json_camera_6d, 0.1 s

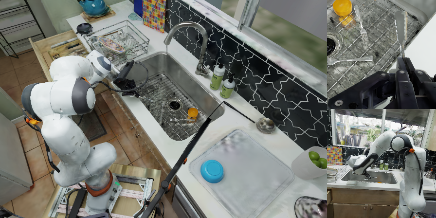R -157 -81 1190, 67 60 44, -31 76 -57, 5. Camera 1238, 0 -58 -81
{"arm": {"position": [-0.157, -0.081, 1.190], "rotation": [0.675, -0.245, -0.696, -0.308, 0.764, -0.567], "gripper": 0.005}}

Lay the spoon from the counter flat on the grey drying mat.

{"arm": {"position": [-0.126, -0.058, 1.179], "rotation": [0.658, -0.184, -0.730, -0.396, 0.740, -0.544], "gripper": 0.000}}
